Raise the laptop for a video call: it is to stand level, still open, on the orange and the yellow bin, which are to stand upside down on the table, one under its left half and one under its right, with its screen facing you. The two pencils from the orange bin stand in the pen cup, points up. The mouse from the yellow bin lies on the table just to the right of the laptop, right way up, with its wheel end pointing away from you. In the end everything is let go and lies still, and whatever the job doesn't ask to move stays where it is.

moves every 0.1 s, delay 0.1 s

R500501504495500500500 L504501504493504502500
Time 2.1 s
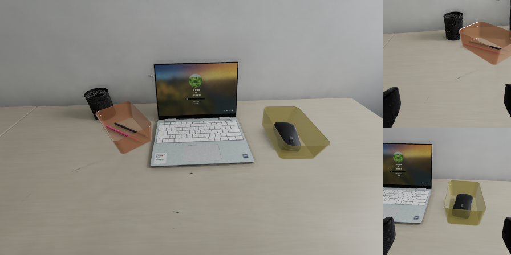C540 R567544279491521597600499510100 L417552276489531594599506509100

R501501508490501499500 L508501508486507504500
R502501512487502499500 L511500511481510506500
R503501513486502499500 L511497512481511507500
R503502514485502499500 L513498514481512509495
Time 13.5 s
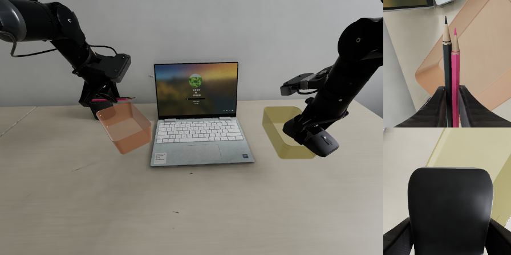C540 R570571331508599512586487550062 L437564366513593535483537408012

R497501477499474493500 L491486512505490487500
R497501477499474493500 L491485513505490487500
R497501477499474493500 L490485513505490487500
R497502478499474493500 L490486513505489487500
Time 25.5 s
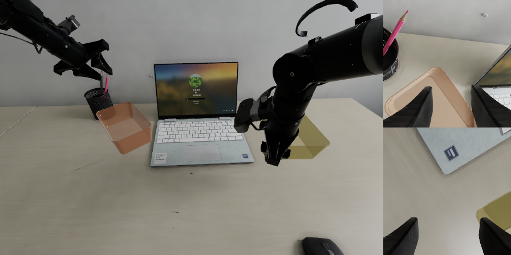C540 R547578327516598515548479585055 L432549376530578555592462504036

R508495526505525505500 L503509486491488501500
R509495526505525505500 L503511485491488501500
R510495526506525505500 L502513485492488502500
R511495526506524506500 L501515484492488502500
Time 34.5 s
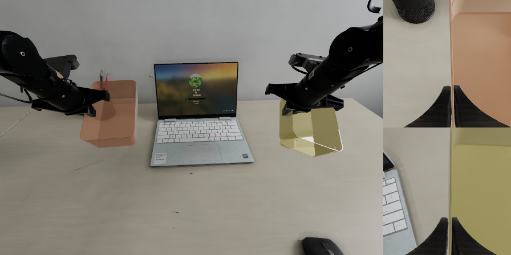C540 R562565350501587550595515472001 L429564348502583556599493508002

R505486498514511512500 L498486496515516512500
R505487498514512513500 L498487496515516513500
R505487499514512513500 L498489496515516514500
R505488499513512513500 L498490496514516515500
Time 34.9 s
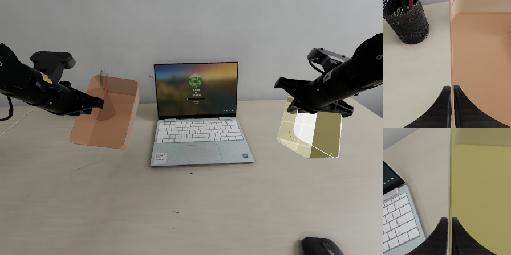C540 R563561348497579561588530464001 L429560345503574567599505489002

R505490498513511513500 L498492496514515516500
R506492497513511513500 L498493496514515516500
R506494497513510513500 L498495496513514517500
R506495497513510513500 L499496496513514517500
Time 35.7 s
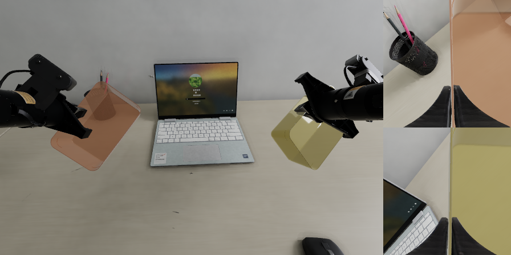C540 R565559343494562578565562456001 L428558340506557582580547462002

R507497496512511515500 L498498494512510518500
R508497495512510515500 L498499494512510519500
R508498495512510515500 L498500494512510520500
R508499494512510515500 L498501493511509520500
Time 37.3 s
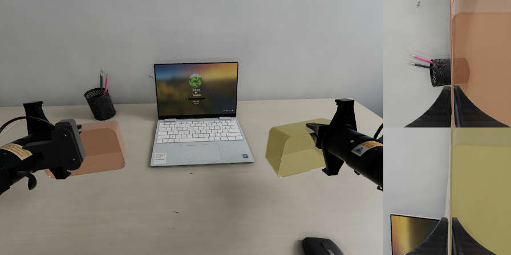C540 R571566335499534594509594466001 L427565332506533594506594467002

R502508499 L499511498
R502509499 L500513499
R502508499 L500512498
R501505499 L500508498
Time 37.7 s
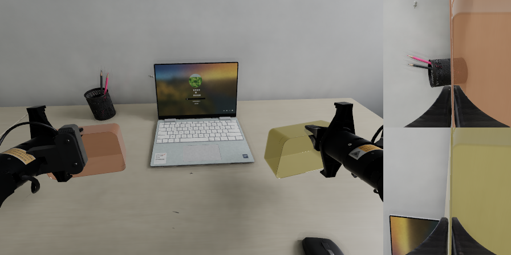C540 R571568336499533594508594467001 L427567332506532594505594467002

R501504499 L500506498
R501504499500500500528 L500505498500500500529
R501504499500500500528 L500505498499500500529
R501504498500501500518 L500505498499500500518
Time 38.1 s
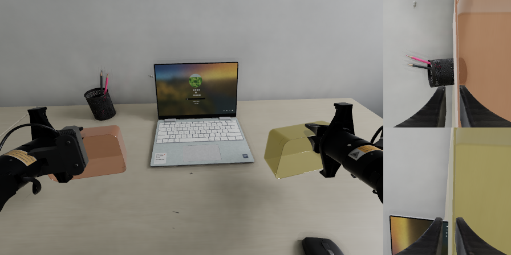C540 R571568336499533594508594467019 L427568332506532595505595468019

R502504498 L500506498
R501504498 L500505498
R500503499 L500503499
hold
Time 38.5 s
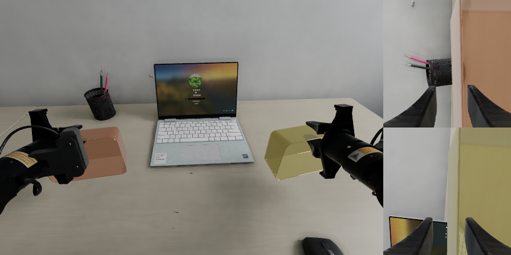C540 R571569335500533595508594468029 L427569332506533594505594467029

hold
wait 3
R500499496498500500500 L500496487495500500508
R500497492497499500500 L499492474490500500508
R500496488495500500505 L503490472488499495509
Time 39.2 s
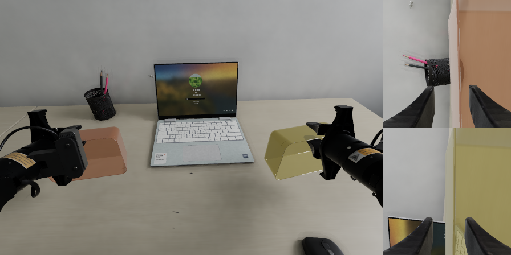C540 R571569335500533594507594467029 L427568330506535594504594465034

R499494487495499500505 L508490477488499491505
R500495487494500500505 L515491487490497484506
R499495487494499499500 L522491494492497479500
R499496490494499499505 L525490500493495476505
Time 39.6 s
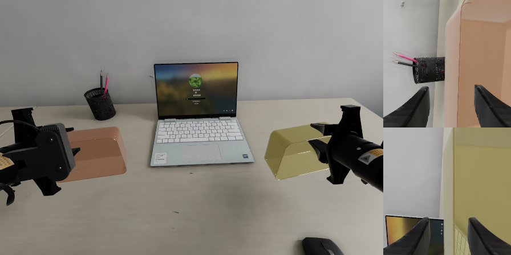C540 R571568331500538592507592462035 L429566322508546589515587454043

R500496493493499499500 L525487504494494475500
R500496494493499499505 L523486505494494476505
R499496495493499499500 L521487505493492476500
R500495497493499499506 L519487504492491477505
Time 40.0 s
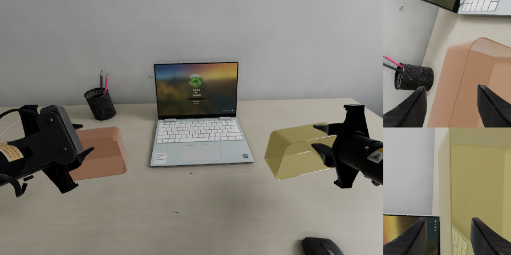C540 R571567328500545589508589455040 L437564323515550585540576448049

R500494499493499499500 L518487504492491477500
R500494501493499499505 L514488504491490478505
R501494503493499499500 L513489504491489478500
R501494504492499499506 L510489504491488479500
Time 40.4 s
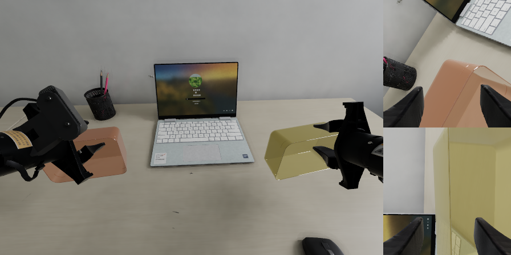C540 R571567327499552585508585448047 L442562323518555581562557447055

R501494505492499499505 L508489503491487480500
R501494505492499499506 L505489503490486481505
R502494504492499499500 L504490503490486481505
R502494504492499499505 L503490504490485481506
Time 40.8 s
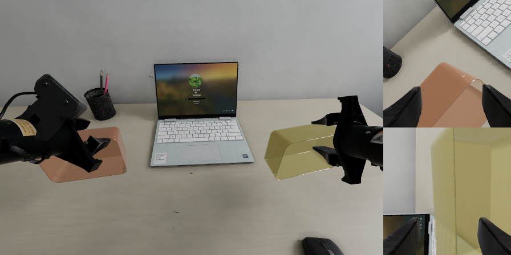C540 R571567328498560580509580440054 L444561324518561577580537452058

R502494503492499499500 L503490504491484481500
R502494503492499499505 L502490504491484482500
R502493503492499499500 L502491503490484482500
R502493503492499499505 L502492503490483483505
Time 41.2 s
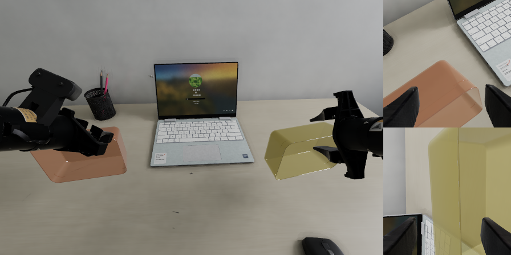C540 R571566329498567574510574433060 L444560325518566573592515464063

R502493503492499498500 L502493503490483483505
R502493503493498498505 L500493503489482484506
R502494503492498498500 L500495503489482486500
R502495502492499498505 L500496503489482486505
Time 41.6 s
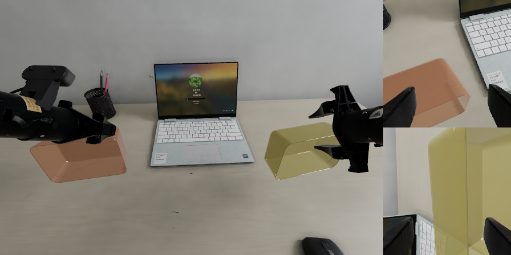C540 R571565330497573568511568427065 L445559325517571568598494482069

R502496502491499498500 L499497503489482486500
R502498501491499498505 L500497503489482487500
R502499501491498498500 L501497503488482487500
R502499501490498498500 L501497503488480486505
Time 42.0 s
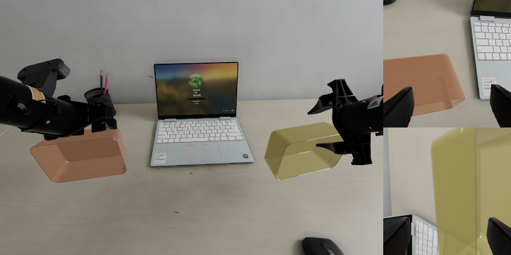C540 R571564331497578562512562422071 L445558326514577563598479504073

R502499501490498498500 L500497503488481487505
R502498501490498498505 L500497502488480487505
R502499500490498498505 L501497502488480488500
R502499500491498499506 L499497502489479488505
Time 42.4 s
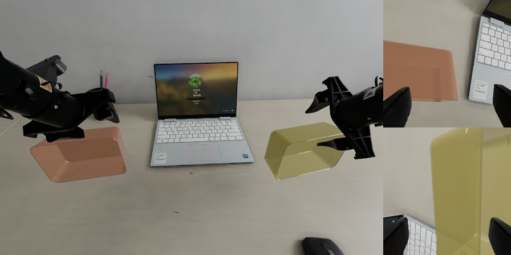C540 R571564332497584554515554417075 L445558327512583555591468528079

R502499500491499499500 L498498502489479489500
R502498500490499499500 L497498502489478490500
R502498500490499498500 L496498502488478490500
R502498500490499498505 L493498502489478491505
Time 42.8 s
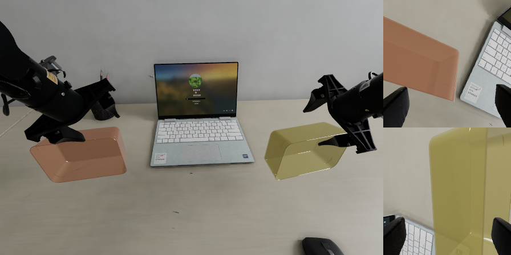C540 R571564332497589546516546413079 L445558328510588547577463552083

R502498500490499498505 L491499502489478492505
R503498499490498498506 L490500501489477492505
R503498499490498498500 L489500501489477493500
R502498499490498498500 L488500501489477493500
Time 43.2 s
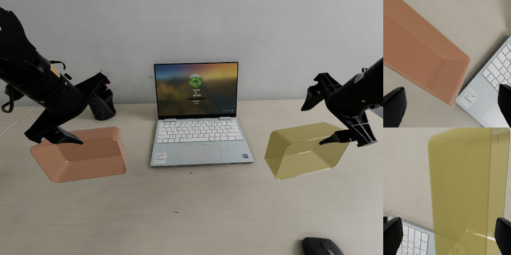C540 R571563333497593538517538409086 L442559329506592539558465573088

R502498499490498498500 L487499501490477493500
R503498498490498497505 L486500501490477494505
R503497498490497497505 L485500501490476494505
R503497498490497497505 L485500500490476495505
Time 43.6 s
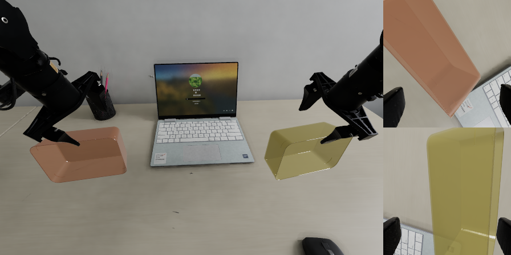C540 R571563334497596529518529406090 L437560330503595530535471589092

R503497498490498497500 L484500500490476495500
R503497498491498497505 L485500500491478496500
R504497497492498497500 L486500500492481496500
R504497497493498497500 L489499499493484497500
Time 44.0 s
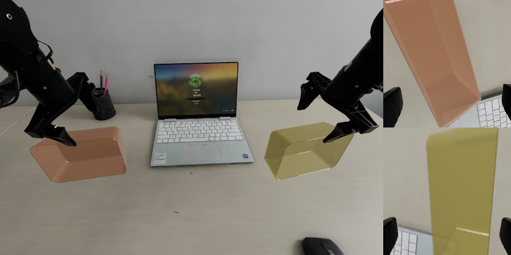C540 R571563334498598521519521404096 L432561331501598522510478597096

R503498497494498498500 L494498499495490498500
R503497497495499498500 L495498499495491498500
R503497497495499498500 L494498499495490498500
R503497498494499498500 L492498499495488498500
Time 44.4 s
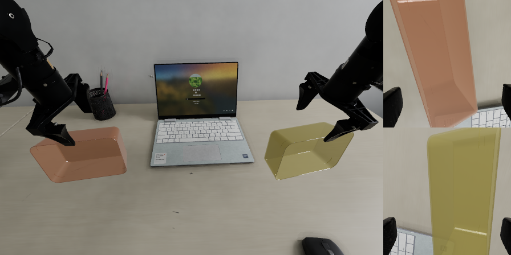C540 R571563335498599517520517403096 L430562331500599517497483599096

R503497498494498497500 L492498499495488498500
R503497497495498497500 L494498499496492498500
R503497496497499498500 L497497499497495499500
R503497496498499498500 L499497498
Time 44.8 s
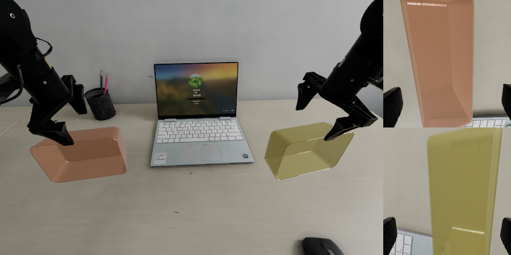C540 R571563335499599513520513403096 L427562332499599513486487598096

R503497497498499498500 L501496498
R503497497 L501496498
R503497498 L501496498
R502498499 L500497499
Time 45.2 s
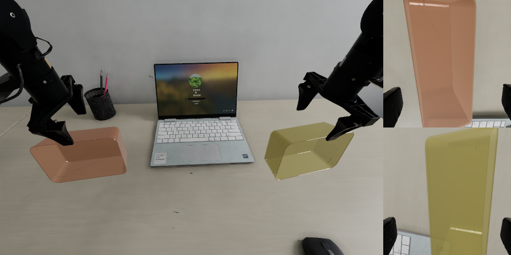C540 R572562335499599511521511403096 L427562331499599512484488598096

L500498499
hold
hold
hold
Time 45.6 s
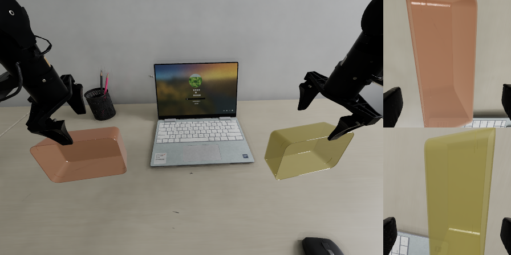C540 R572562334500599511521511403096 L427562331500599511484489598096

R498512499497499500500 L500511500497500500500
R497523498494499500500 L500522499494500500500
R496530498492499500500 L500528499493500500500
R496531498492499500500 L500529499493500500500
R497524499495499500500 L500524500495500500500
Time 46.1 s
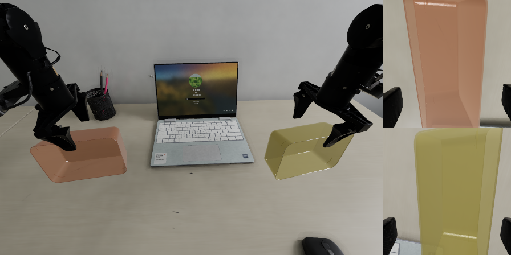C540 R571569334500600504522504403096 L427568331500600505484495599096

R498518500 L500521501497500500500
R499513501 L500516502
R500513501 L500514502
R500510501 L500511501
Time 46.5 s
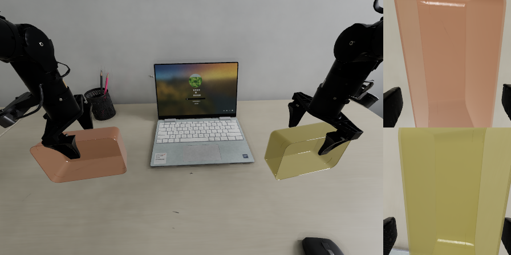C540 R571574333500600500523500403096 L427574330500600500484500599096

R500507501 L500508500
R500504500500501500495 L500506500500500500495
R500503500500501500495 L500505499500500500495
R500503500500501500490 L500504499500500500490
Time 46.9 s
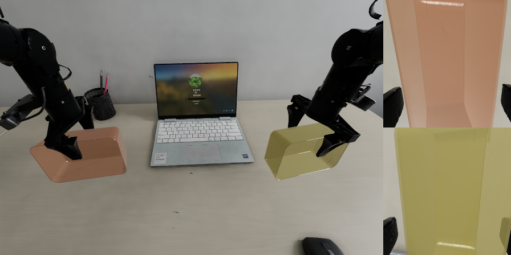C540 R571576333500600500523500403094 L427575331500600501484499599093

R500502500500500500490 L500504499500500500490
R500501500500500500490 L500504500500500500490
R500500500500500500490 L500503500500500500490
R500500500500501500490 L500502500500500500490
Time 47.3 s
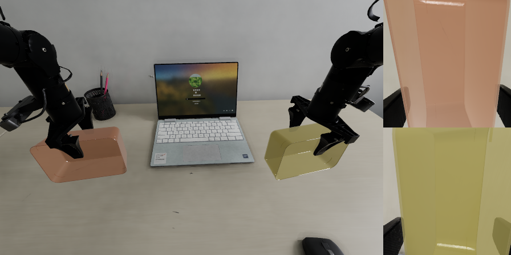C540 R571577333500600500523500403080 L427576331500600501484499599079

R500500500500500500490 L500500500500500500490
R500500500500500500490 L500500500500500500490
R500500500500500500490 L500500500500500500490
R500500500500500500490 L500500500500500500490
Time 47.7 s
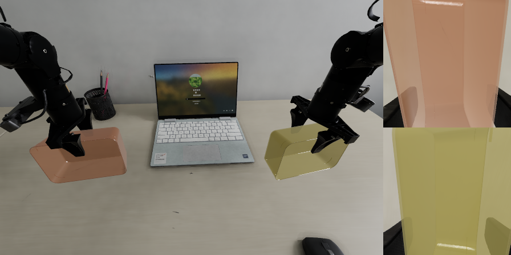C540 R571577333500600500523500403065 L427576331500600501484499599065

R500500500500500500490 L500500500500500500490
R500500500500500500495 L500500500500500500495
R500500500500500500495 L500500500500500500495
R500494500502500500495 L500493500501500500495
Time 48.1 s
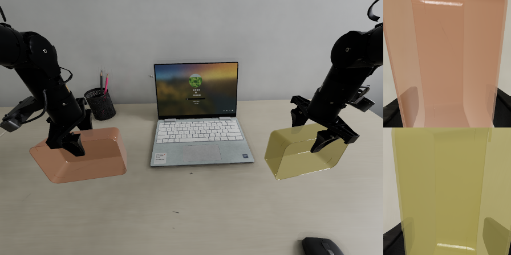C540 R571577333500600500523500403063 L427576331500600501484499599064

R500487500503500500505 L500487500503500500505
R500482500504500500500 L500482500504500500500
R500477501505500500500 L500477501506500500500
R500480501505500500500 L500480502505500500500
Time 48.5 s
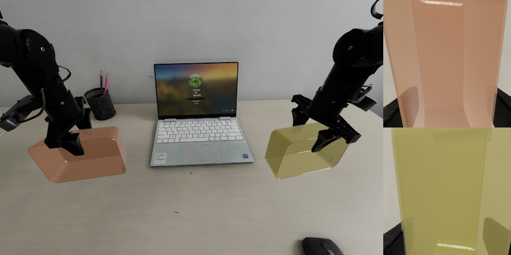C540 R571575333500600501523501403063 L427574330500600502484498599064

R500486500503500500500 L500486501504500500500
R500491500 L500491501
R500493500 L500492501
R499493500 L500492501
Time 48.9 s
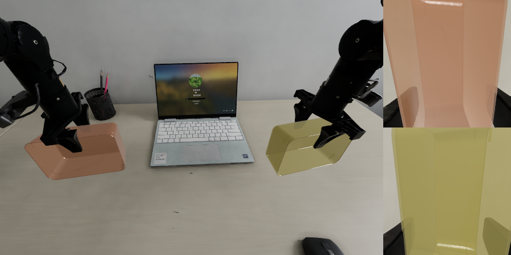C540 R571573333500600504523503403063 L427572330500600504484496599064

R499493500 L500492501
R500494500 L500493501
R500495500 L500496501
R500497501
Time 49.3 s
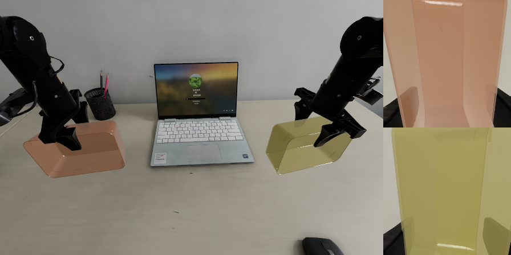C540 R570571333500600505523505403063 L427570331500600506484494598064

hold
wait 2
R493496493500494505500 L506498499500505498500
R486493485500487509500 L512496497501509496500
R479492478501481513500 L517495496501514494500
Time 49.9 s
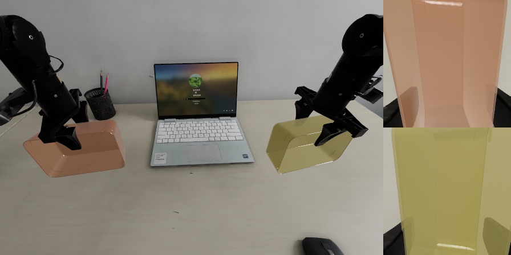C540 R570570333499600505527506404063 L428570331501600506485494599064

R476493476501480516500 L519495494501515493500
R476495476502480516500 L519497493501516493500
R477495477503481516500 L520497493501516493500
R476495477504481516500 L520497492502517493500
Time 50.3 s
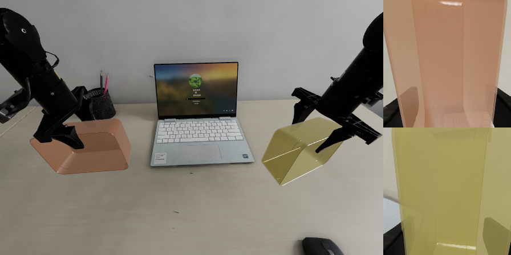C540 R562567324482598503546511412063 L432568329509599508498493600064

R476495478506482517500 L521497492502517493500
R476496478507482517500 L521497492502517493500
R475496478508482517500 L521498492502517493500
R475497478509483517500 L521498491503516493500
